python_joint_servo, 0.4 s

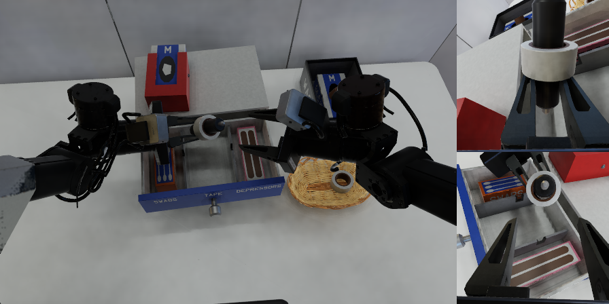R joints 24 100 -56 -18 40 -25, 334 -62 212, 38 86 -33, 92 -35 15, 57. L joints -23 116 -59 -36 -53 46, 371 28 166, 22 -95 -23, -88 -9 -48, 24. Camera 43 -8 686, 47 -2 -88, -5 -100 0
right.servo_j([0.422, 1.738, -0.973, -0.317, 0.698, -0.442])
right.gripper.move(0.057)
left.servo_j([-0.406, 2.022, -1.022, -0.635, -0.918, 0.795])
left.gripper.move(0.024)

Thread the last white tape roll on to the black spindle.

right.servo_j([0.315, 1.667, -0.939, -0.102, 0.690, -0.521])
right.gripper.move(0.058)
left.gripper.move(0.012)
